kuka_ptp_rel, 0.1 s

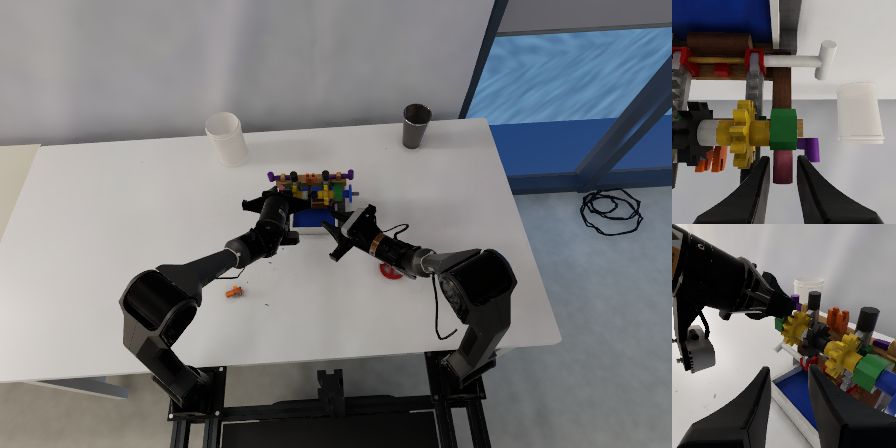R joints 28 102 -35 -31 -55 13, 347 -30 162, 63 75 -19, 77 -64 3, 29. L joints -39 100 -60 93 30 66, 435 91 168, 87 -5 -50, 5 100 -1, 21. Camera -124 -39 979, 49 0 -87, -5 -100 -3

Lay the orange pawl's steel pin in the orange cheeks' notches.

R: GRIP(29.5)
L: PTP_REL {A1 -0.96, A2 -1.94, A3 1.02, A4 -1.86, A5 0.93, A6 1.81}
L: GRIP(21.2)
